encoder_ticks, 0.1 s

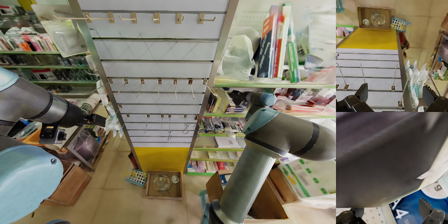R joints 55 -46 74 -176 -58 7, 881 -566 102, 89 2 -46, 17 91 38, 87. L joints 73 -126 112 -104 -82 -16, 378 337 269, 48 1 -88, -2 100 0, 88. Camera 75 27 615, 74 0 -67, 0 -100 1
2670,1527,2887,47,1385,2124,87,2874,614,3326,864,1119,1870,88

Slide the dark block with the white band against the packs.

2693,1515,2909,33,1375,2136,88,2874,614,3326,864,1119,1870,88
